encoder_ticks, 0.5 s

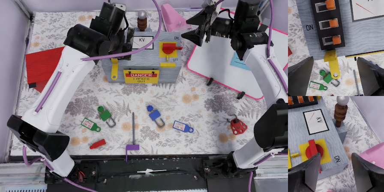R joints 3 104 88 -11 -60 -30, 468 -136 269, 38 89 -23, 92 -37 11, 53. L joints -29 108 115 -64 -9 -14, 397 111 250, 56 -12 -82, -21 -98 0, 70. Camera 22 27 893, 31 -1 -95, -3 -100 0
2087,3237,3052,1922,1361,1705,53,1716,3272,3354,1325,1941,1884,70

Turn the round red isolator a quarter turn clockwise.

2119,3266,3109,1709,1355,1597,52,1716,3272,3353,1328,1940,1884,69
